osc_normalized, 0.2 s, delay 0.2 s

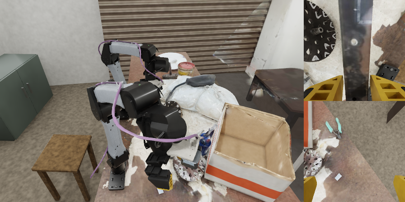R 214 -452 331, 43 -24 -87, -49 -87 0, 92. L 173 109 214, 2 -18 -98, -92 -38 5, 29. Camera 130 -753 798, 4 81 -59, 100 -5 0

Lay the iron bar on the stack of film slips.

[0.000, 0.000, 0.000, 0.000, 0.000, 0.000, -0.99, -0.028, -0.303, -0.036, -0.002, -0.001, -0.051, 1.00]
